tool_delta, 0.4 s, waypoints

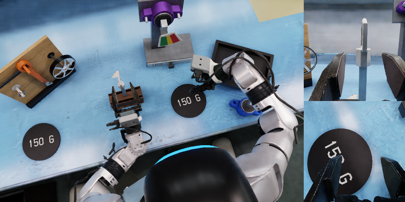R 140 674 257, -59 81 -4, 18 18 97, 50. L -85 578 208, -25 -35 90, 96 -1 27, 44. Camera 720, 0 96 28, 100 0 0

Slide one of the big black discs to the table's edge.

R484502523500500500501 L517500471499501501501
